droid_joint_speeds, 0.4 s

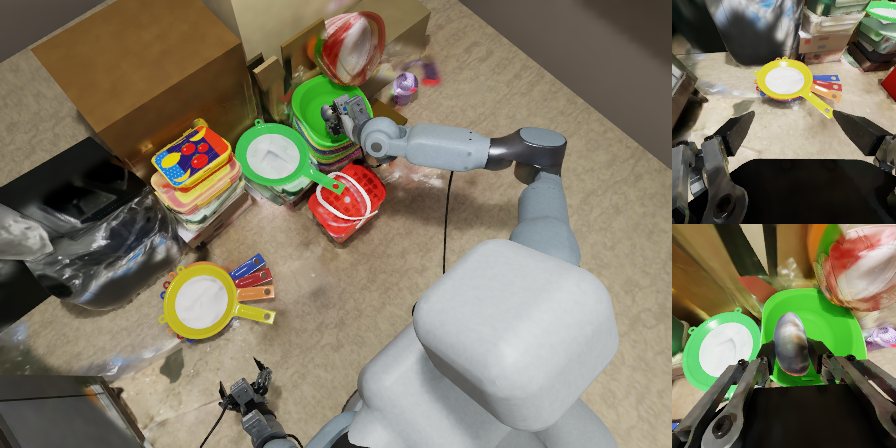R joints -17 39 -30 92 92 -23 48, 662 -307 329, 73 -11 -67, -15 -99 0, 41. L joints 102 -8 7 -117 -57 -30 -36, 297 341 228, 81 -7 -58, -8 -100 0, 101. Camera 107 162 1449, 25 -22 -94, -66 -75 0

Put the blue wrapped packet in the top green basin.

[0.08, 0.26, -0.06, -0.61, -0.08, -0.03, -0.23, 1.00, 0.00, 0.00, 0.00, 0.00, 0.00, 0.00, 0.00, 0.00]
